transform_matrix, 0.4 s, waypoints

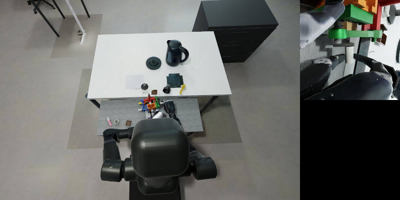R 488 -74 -2, 66 36 -66, 65 18 74, 13, tips -1 102 165, -2 140 179, -10 98 117, -31 99 119, -48 100 120. L 414 -20 38, 94 19 -28, 18 -98 -5, 13, tips -6 116 156, -7 157 166, 8 110 110, 33 113 109, 41 114 111. Camera 40 24 1092, 40 1 -92, -2 -100 -2
right matrix: -0.390 0.647 0.655 0.488 0.914 0.182 0.364 -0.074 0.116 0.740 -0.662 -0.002; gripper: 0.013; thumb: -0.001 0.102 0.165; index: -0.002 0.140 0.179; middle: -0.010 0.098 0.117; ring: -0.031 0.099 0.119; little: -0.048 0.100 0.120
left matrix: 0.283 0.181 0.942 0.414 0.005 -0.982 0.187 -0.020 0.959 -0.048 -0.279 0.038; gripper: 0.013; thumb: -0.006 0.116 0.156; index: -0.007 0.157 0.166; middle: 0.008 0.110 0.110; ring: 0.033 0.113 0.109; little: 0.041 0.114 0.111

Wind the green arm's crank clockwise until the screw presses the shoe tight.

right matrix: -0.380 0.649 0.659 0.488 0.916 0.166 0.365 -0.075 0.128 0.742 -0.658 -0.013; gripper: 0.000
left gripper: 0.000; thumb: -0.006 0.115 0.156; index: -0.007 0.156 0.166
